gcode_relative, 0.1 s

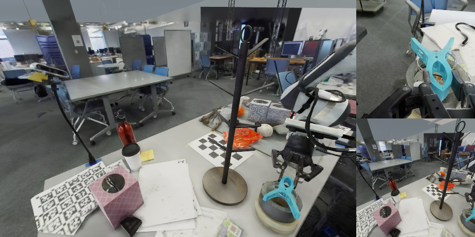R 466 19 128, -14 92 -36, 99 15 0, 32. Camera 428 455 517, 71 -54 -46, -63 -78 -5

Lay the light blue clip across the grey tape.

G91 G1 X0.0 Y0.0 Z-2.3 A0.1 B-0.1 C-0.1 S0.0
